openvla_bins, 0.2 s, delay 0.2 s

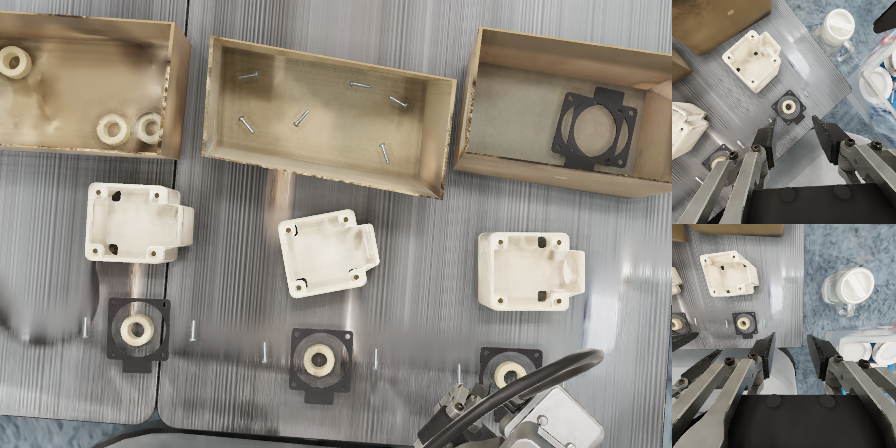R 253 124 535, 0 -4 100, 99 12 1, 38. L 124 136 574, 32 -12 94, 75 64 -17, 39. Camera 688, 0 -2 -100

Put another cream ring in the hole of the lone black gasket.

done
